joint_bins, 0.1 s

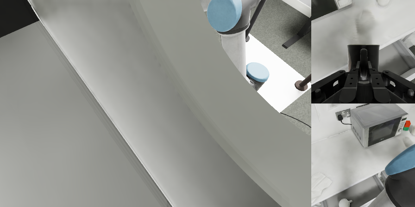R joints -261 -64 104 -149 -62 -47, 342 -605 142, 50 -22 -84, -48 -88 -5, 12. Camera 741 184 1037, -28 -37 -89, -80 60 0

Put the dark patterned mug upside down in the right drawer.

138 130 114 159 105 156 1
